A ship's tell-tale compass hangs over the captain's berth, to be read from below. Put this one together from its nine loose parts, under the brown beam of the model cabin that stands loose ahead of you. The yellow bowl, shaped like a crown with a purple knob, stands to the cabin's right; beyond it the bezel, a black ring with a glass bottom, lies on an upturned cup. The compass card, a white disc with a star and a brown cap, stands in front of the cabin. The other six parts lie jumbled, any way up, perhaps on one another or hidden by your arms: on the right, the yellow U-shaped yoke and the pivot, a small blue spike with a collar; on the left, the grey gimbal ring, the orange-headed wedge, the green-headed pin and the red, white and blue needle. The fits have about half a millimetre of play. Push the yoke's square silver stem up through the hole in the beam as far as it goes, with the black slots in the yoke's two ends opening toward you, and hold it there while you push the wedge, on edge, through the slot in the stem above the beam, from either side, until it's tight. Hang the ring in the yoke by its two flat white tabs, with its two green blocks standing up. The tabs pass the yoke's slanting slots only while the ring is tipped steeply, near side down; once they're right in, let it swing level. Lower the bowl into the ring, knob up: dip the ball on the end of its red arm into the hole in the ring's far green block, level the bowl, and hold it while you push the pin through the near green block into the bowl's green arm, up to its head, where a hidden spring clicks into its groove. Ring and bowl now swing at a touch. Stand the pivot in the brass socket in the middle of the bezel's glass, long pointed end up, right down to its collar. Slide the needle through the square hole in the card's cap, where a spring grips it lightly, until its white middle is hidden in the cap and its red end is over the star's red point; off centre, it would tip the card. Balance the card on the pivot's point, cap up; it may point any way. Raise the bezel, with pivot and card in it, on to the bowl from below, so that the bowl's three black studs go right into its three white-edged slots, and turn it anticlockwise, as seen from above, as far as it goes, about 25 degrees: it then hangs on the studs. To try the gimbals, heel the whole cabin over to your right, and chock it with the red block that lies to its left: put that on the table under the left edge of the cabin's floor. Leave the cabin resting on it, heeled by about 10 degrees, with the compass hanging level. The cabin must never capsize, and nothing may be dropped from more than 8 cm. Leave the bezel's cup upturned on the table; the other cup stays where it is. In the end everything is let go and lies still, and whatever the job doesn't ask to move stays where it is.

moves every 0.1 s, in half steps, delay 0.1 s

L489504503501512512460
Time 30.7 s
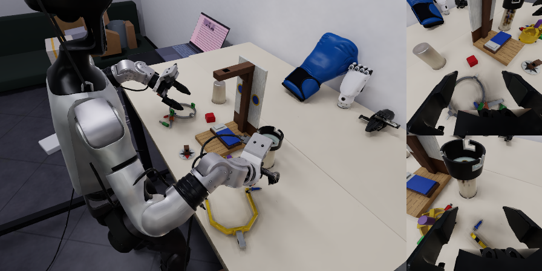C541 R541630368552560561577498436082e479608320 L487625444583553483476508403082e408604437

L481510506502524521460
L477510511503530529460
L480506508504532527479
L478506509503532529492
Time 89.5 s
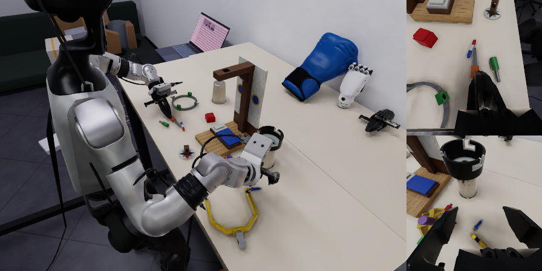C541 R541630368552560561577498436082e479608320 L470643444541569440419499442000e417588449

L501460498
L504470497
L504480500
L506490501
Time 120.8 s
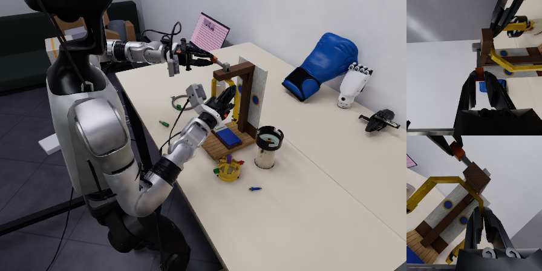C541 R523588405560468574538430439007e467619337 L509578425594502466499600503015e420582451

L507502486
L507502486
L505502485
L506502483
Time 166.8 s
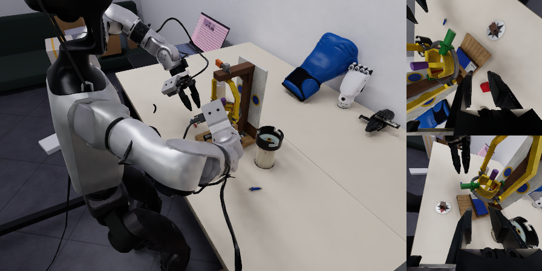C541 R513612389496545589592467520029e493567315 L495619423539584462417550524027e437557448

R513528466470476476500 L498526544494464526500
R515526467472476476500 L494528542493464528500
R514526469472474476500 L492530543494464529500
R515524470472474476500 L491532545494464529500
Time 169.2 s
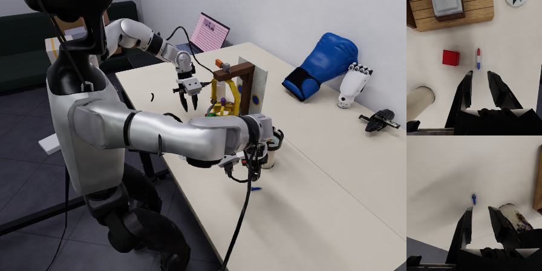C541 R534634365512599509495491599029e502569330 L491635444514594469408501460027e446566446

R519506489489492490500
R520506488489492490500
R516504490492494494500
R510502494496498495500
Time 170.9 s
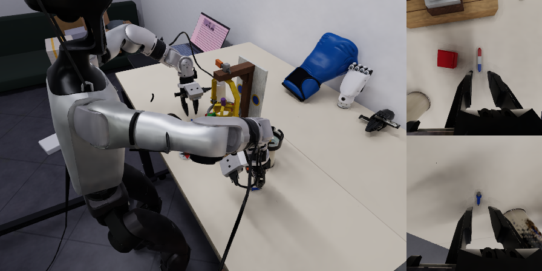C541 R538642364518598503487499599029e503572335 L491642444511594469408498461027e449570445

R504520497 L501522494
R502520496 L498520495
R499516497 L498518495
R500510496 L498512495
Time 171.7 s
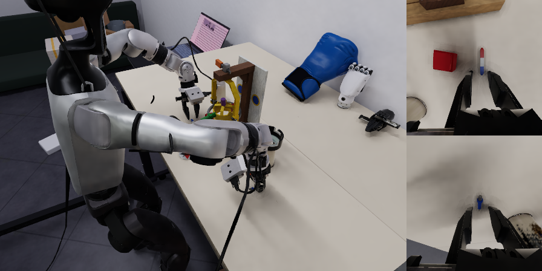C541 R539645364518598503487499599029e503575337 L492644443512594469408499460027e450573444

R497506496499500502471 L496506495
R497506496499500502471 L497504496
R497506496499500502485
R497506496
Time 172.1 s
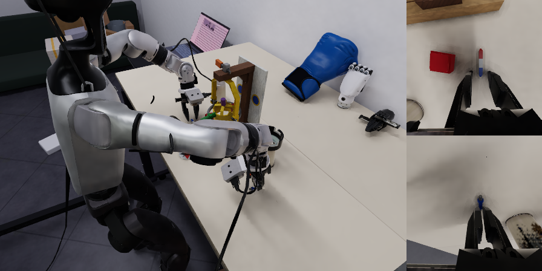C541 R539646364518598504488499599006e504575337 L492645443512594468408498460027e450573444

R496506498
R496506498
R496506498
R496506498
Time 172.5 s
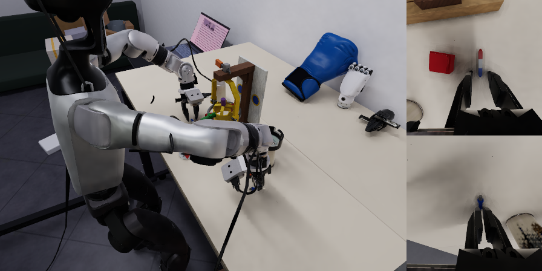C541 R539646364518598504488499599006e504575337 L491645443512594468408498460027e450573444

R496500498
R496494498
R495488497
R496482498
R499480502
R499486506
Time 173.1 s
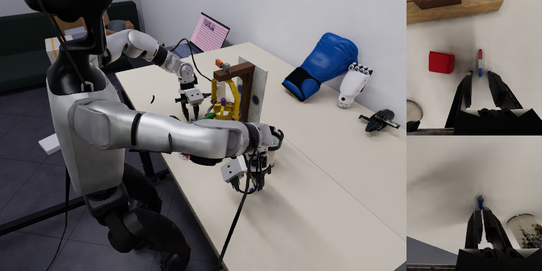C541 R539644362518598502487501599006e503574336 L491645443512594468408498460027e450574444

R501490507
R502492505
R502492505
R504492506
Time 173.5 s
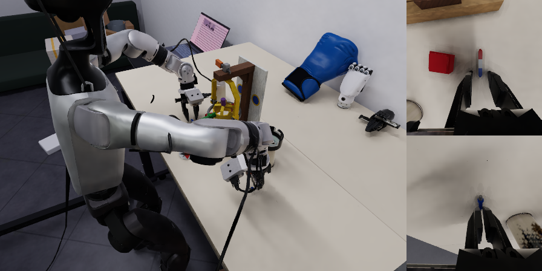C541 R538644362518598502487501599006e503574336 L491645443512594468408498460027e450574444

R504492506
R503494504
R501496503
hold
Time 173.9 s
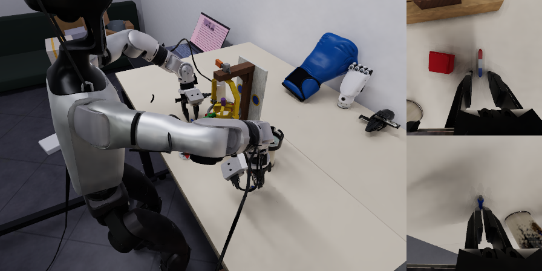C541 R539643363518598503487500599006e503573336 L491645443512594468408498460027e450574444

hold
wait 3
R497502501500516500496 L499502502
R493502501502532501496 L499502502
R490502502503542504496 L502502501500502500473
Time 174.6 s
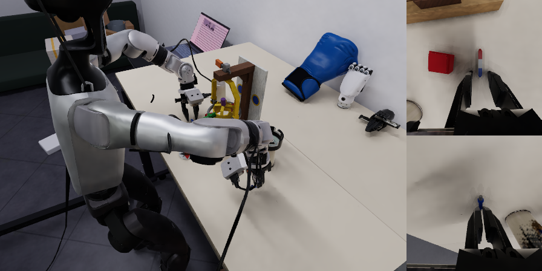C541 R539643363518598502492500600006e503573335 L491645443512594468408498460027e450574444

R487504500503546504496 L502500501500502500473
R487504500503546504496 L502500501500500500486
R487506500501546503496 L501500498500500500494
R487506503501546503496 L499488497500500500494
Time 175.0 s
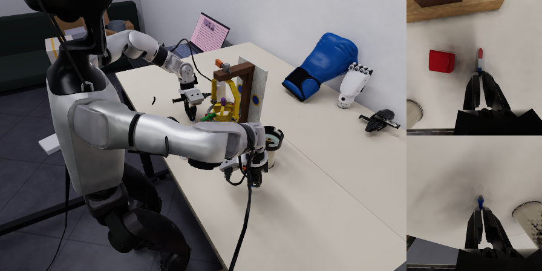C541 R537643363518598497522499597006e503574333 L492645443512594468408498460006e449573444

R486506502501546503496 L499476497500502500494
R486506502503546504496 L500462500
R486504502503546504496 L507454504
R486504502503546504496 L505468503
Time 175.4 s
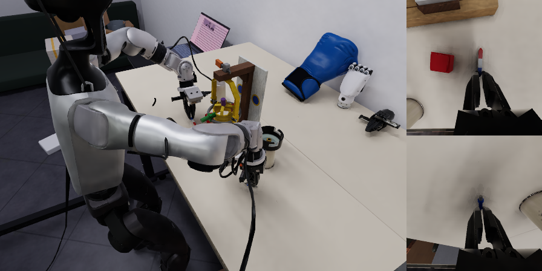C541 R536643363516599493549498587006e503575333 L491641442511594467408497461006e449571445

R485506503501544503496 L505482503
R485506503501544503496 L504490505
R485506503501544503496 L506490505
R484506501503546504496 L508490506
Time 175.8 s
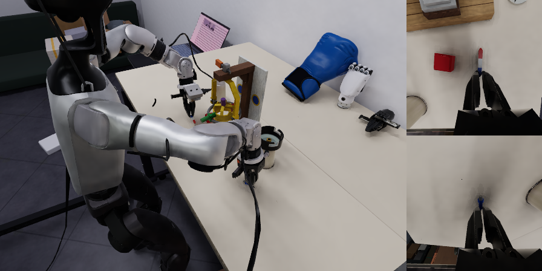C541 R534643363513599490571498571006e503575334 L490640442511594467408496461006e448570445

R486504502503546504496 L506490505
R486504502501546503496 L504492505
R485504503501544503496 L503494504
R486506502501544503496e500522509
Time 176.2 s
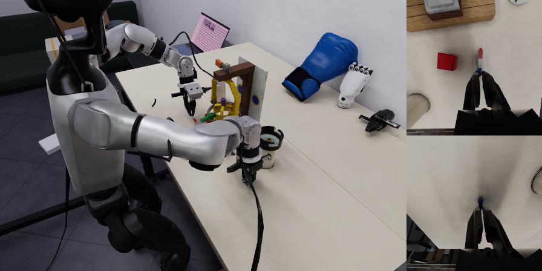C541 R532643363510599488586498552006e503577336 L491639443511594467408498461006e448569445

R487506500502544501496e498522508
R489502503502544501496
R494498504501546498496
R489502503502546501496
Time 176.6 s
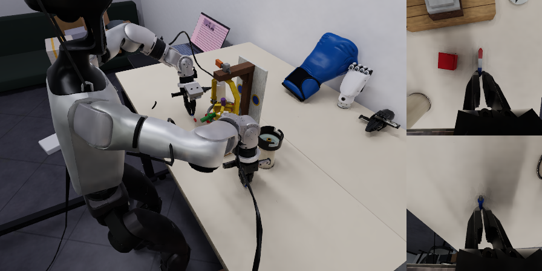C541 R529643364504599487597499524006e503580338 L491639443512594468408498461006e448569445

R490504497502546501496
R490504497502546501496
R489504499502546501496
R493508501500532500496
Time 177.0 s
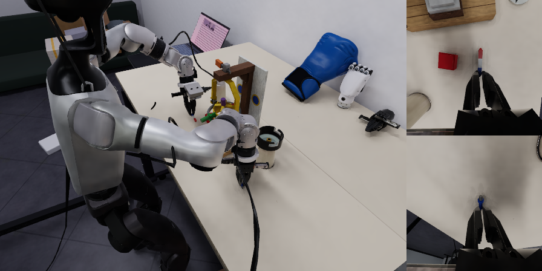C541 R527644364500599488600500496006e503582340 L491639443512594468408498461006e448569445

R496514500500520500496
R500514500500510500496
R500510500
R500506500
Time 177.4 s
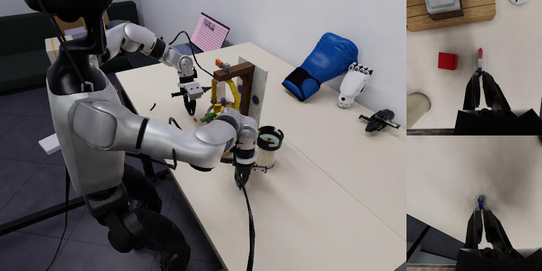C541 R527645364498599488599500486006e503583341 L491639443512594468408498461006e448569445

R500504500498498499514
R500504500498498499509
R500504500498498499506
hold
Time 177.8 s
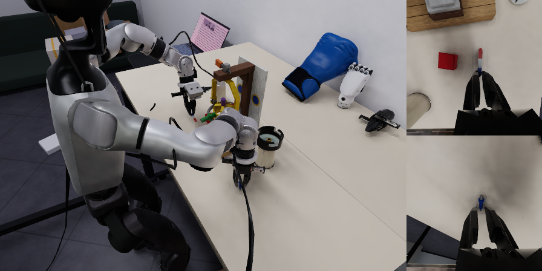C541 R527645364498599488599500486015e503584341 L491639443512594468408498461006e448569445

hold
hold
hold
hold
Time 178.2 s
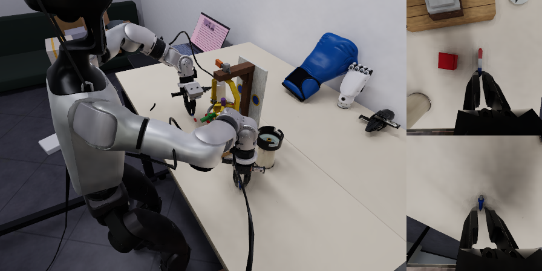C541 R527645364499599488599500487015e503584341 L491639443512594468408498461006e448569445

R499502502516500499500
R499502502530498498500
R497496510544496498500
R496494516547494497500
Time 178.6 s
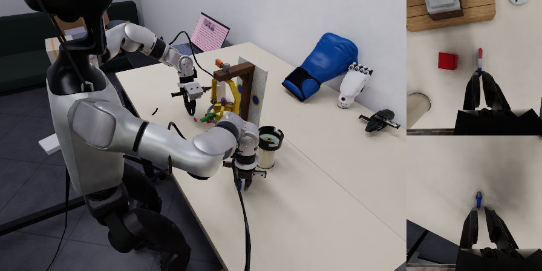C541 R528646363501600497599499486015e501585336 L491639443512594468408498461006e448569445

R496494516547496497500
R495494518547496495500
R494494520549496496500
R494496520549494496500
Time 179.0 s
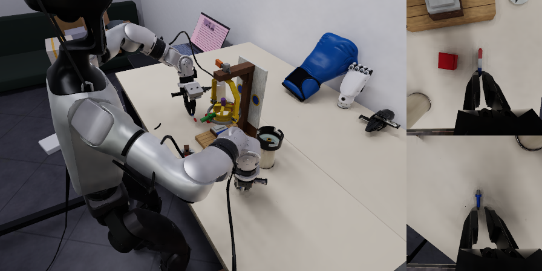C541 R528646363503597522599500487015e497587324 L491639443512594468408498461006e448569445

R494496520548494498500
R493496519548494498500
R493496514548496498500
R495496511548498498500
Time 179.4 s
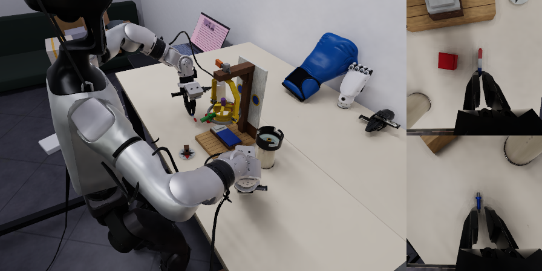C541 R528646365506586551599499490015e491589315 L491639443512594468408498461006e448569445

R494496508547498500500
R495496506547498500500
R495496504546498499500
R496496503546498499500
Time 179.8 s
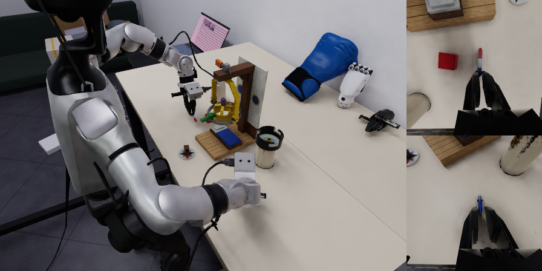C541 R527646366506571571600500491015e487593313 L491639443512594468408498461006e448569445

R498500499530500499500
R500502496513502500500
R499504493
R498502495
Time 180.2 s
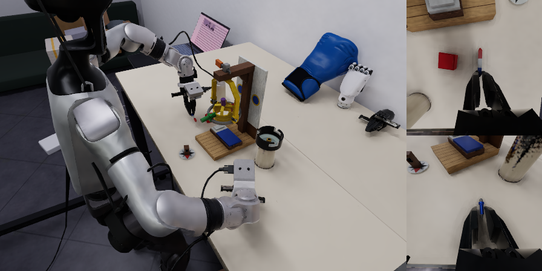C541 R527646368506558581600500493015e485597314 L491639443512594468408498461006e448569445

R498502495501502503486
R498504495500502504486
R496504494
R497502496
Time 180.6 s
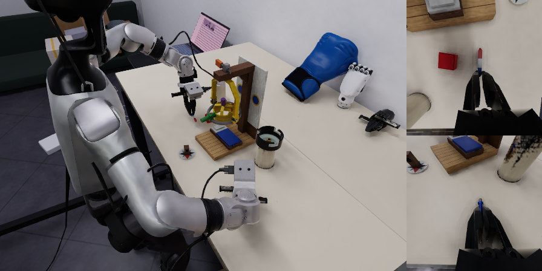C541 R527645367506558581600500492006e485597314 L491639443512594468408498461006e448569445

R497502496
R497502496
R497502496
R499502497
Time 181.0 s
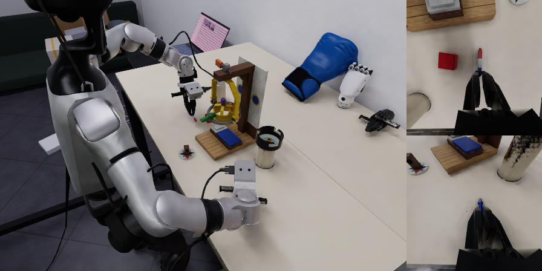C541 R527645367506558581600501491006e485597314 L491639443512594468408498461006e448569445

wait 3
R499488497
R500474496
R499462497
R505450507505498496496
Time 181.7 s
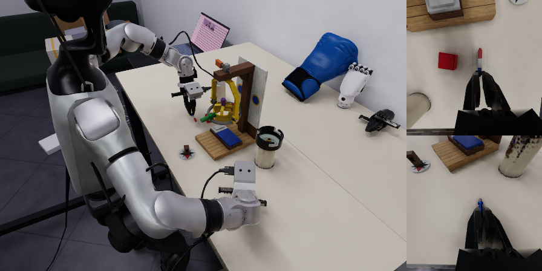C541 R526645365505561579600504491006e485595312 L491639443512594468408498461006e448569445

R509436505499488484496
R510428498490480475496
R509428496487474469496
R506434501485472468496
